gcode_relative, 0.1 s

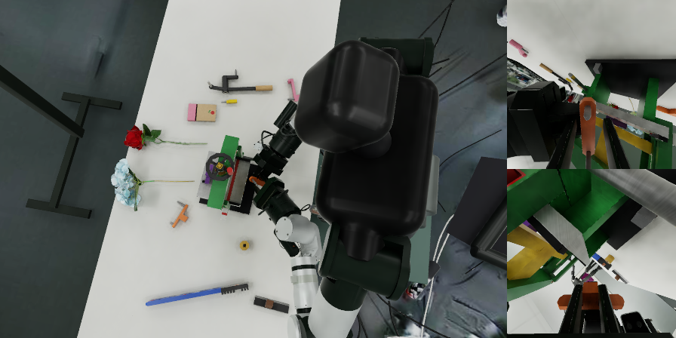R 224 11 136, 41 82 -40, -72 1 -70, 20. L 215 31 145, 56 -57 -60, 41 82 -40, 36. Camera 198 234 1250, 5 -22 -97, -98 -22 0

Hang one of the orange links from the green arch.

T1 G91 G1 X0.0 Y0.0 Z0.0 A0.0 B0.0 C0.0 S0.0
T2 G91 G1 X0.1 Y-1.1 Z0.1 A0.0 B0.0 C0.0 S0.0
